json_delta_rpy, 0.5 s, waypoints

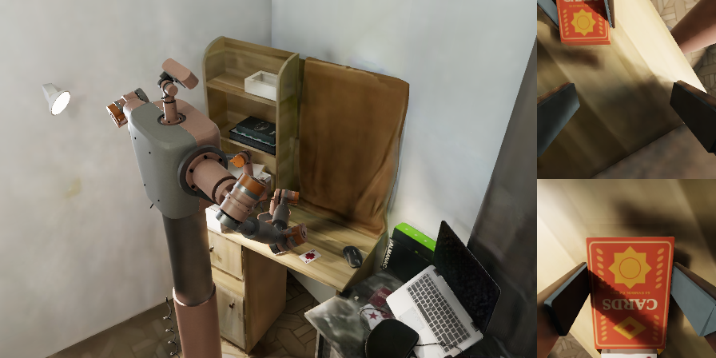R 415 27 22, 8 24 -97, 97 -25 2, 62. L 392 131 83, -7 -26 -96, -96 26 0, 78. Camera -549 -1267 1438, 49 67 -56, 81 -59 0

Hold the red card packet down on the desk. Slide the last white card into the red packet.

{"right": {"position": {"x": -2.3, "y": -5.4, "z": -3.4}, "rotation": {"roll": -0.4, "pitch": 0.8, "yaw": -0.8}, "grip": 0.72}, "left": {"position": {"x": -2.1, "y": -2.3, "z": -0.7}, "rotation": {"roll": -0.4, "pitch": -0.2, "yaw": 0.2}}}
